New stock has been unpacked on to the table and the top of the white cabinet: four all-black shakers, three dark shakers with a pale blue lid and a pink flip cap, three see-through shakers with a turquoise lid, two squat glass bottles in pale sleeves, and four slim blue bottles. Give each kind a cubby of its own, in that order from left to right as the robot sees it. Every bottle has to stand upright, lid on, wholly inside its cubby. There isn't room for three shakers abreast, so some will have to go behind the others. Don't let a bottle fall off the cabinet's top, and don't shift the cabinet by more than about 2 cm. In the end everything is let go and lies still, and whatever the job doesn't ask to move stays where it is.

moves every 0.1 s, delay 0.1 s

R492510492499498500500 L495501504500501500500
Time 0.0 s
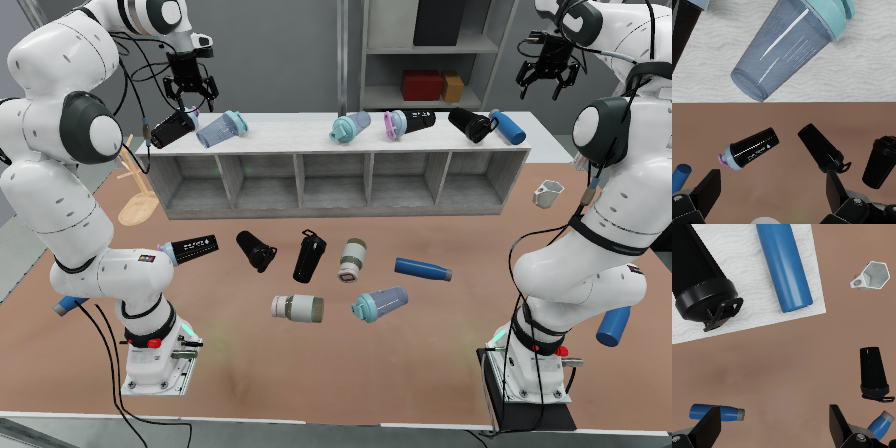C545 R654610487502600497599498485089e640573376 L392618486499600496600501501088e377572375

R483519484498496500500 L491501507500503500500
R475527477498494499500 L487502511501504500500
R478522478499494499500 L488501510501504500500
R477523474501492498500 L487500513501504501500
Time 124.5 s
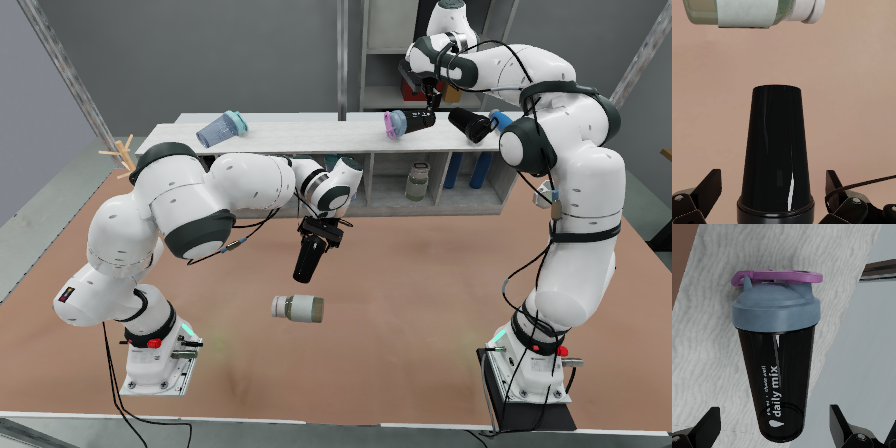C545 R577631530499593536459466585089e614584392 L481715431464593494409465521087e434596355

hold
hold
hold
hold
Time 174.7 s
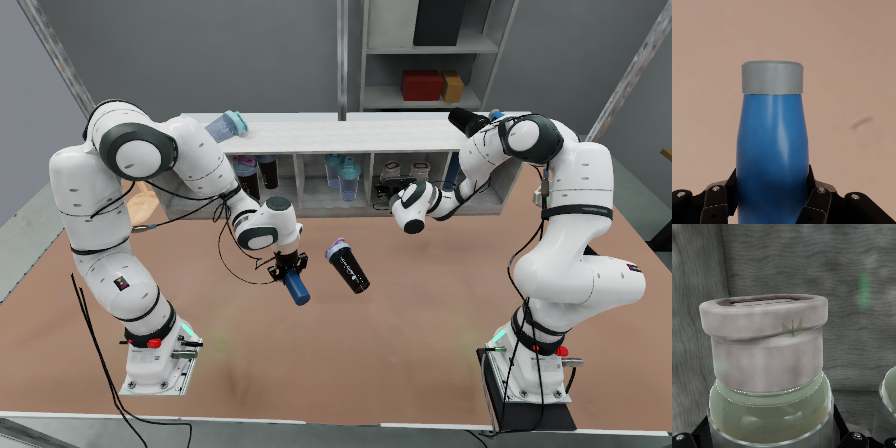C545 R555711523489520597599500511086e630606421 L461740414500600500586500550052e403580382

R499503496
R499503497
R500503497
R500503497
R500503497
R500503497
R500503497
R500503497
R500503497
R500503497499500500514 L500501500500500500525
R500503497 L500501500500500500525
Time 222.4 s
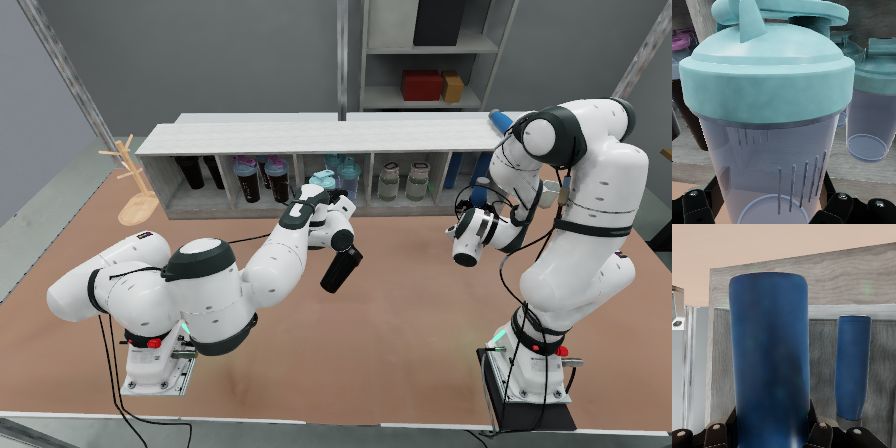C545 R638702485539507592408506539052e624582393 L487701477479537590598508519075e446629326

R514481522508498501490 L498514523511497497490
R511481522507497501490 L496511522510498497490
R509481520507497500490 L495510521509498497490
R506481519506497500490 L494509519508498497490
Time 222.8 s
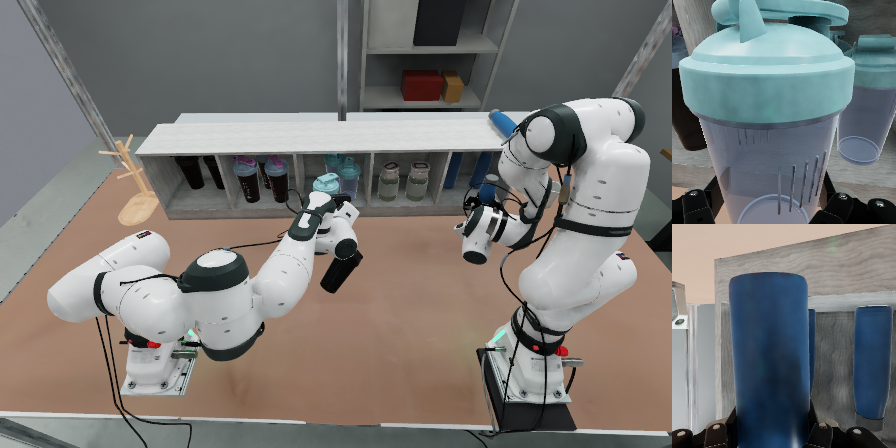C545 R645701488538505592408503538052e627582394 L490706480480532593598506519075e449638327

R504481518506498500490 L493508518508498497490
R502481517505498500490 L493507517507498497490
R502481517505498500490 L492506517507498497490
R502481517505498500490 L491506517506498497490
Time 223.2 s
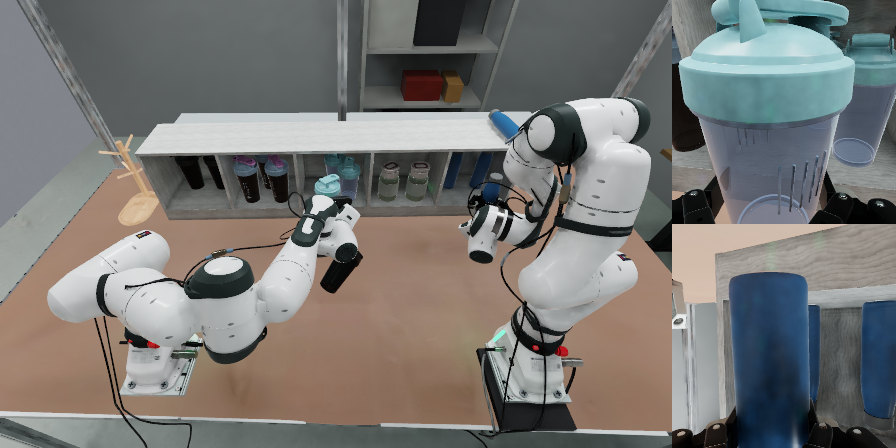C545 R649700489537504593407501537052e628582395 L492708481481529594598504518075e450643327

R502480517505498500490 L491506516506498497490
R500481516505499499490 L490505515506498497490
R497481515504499499490 L489504514505497497490e503517505
R495482515504499499490 L488503514505497497490e503515505
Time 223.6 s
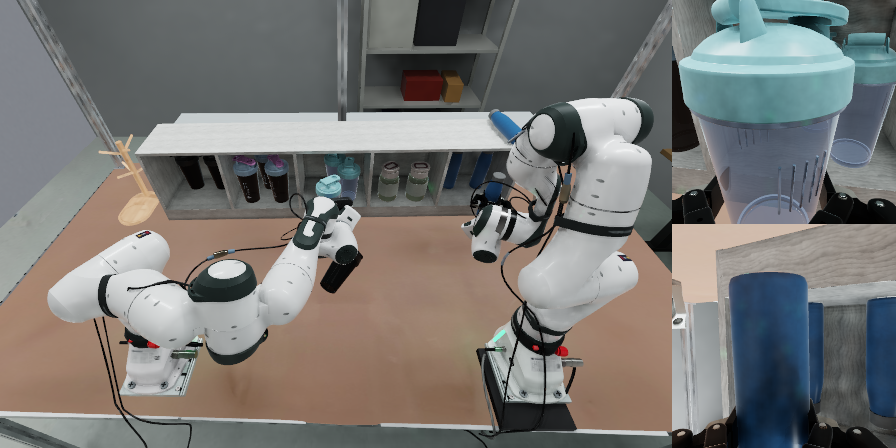C545 R651700490536504593407500536052e629582395 L493709482483528594598503517075e450645327

R494482515504499499490 L487502513504497498490
R494482515504499499490 L487501513504497499490
R494482515504499499490 L487501513504497499490
R495483514504499499490 L489501511504498499490
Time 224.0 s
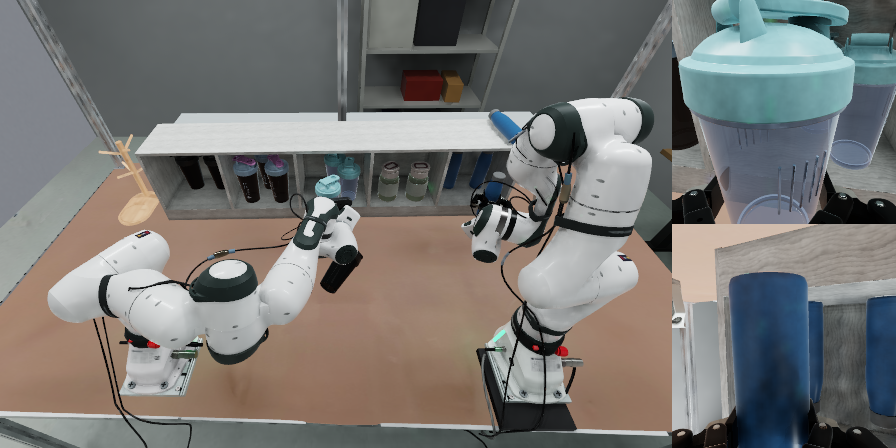C545 R651699491536503593407500536052e629581395 L492709483482528594598501518075e450646328

R496487511503500499490 L492500508504499500490
R498493507 L497499504
R498498503 L501498501
L502497499
